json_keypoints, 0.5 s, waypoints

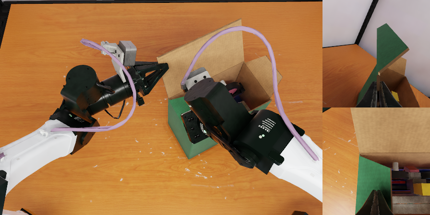R 264 -66 210, 57 29 -77, 44 -90 -1, 0. L 350 2 247, 47 -88 0, -78 -42 46, 2. Camera -7 -6 850, 40 2 -92, 0 -100 -2
{"right": {"points": [194.9, -101.1, 301.7, 259.2, -57.3, 209.8, 268.1, -75.3, 209.6]}, "left": {"points": [292.7, 108.1, 247.7, 340.8, -2.3, 252.6, 358.4, 7.2, 242.3]}}

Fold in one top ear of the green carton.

{"right": {"points": [201.9, -119.4, 282.2, 265.1, -73.7, 190.4, 274.6, -91.4, 190.4]}, "left": {"points": [291.7, 107.3, 247.7, 339.9, -2.9, 252.0, 355.6, 5.4, 242.8]}}
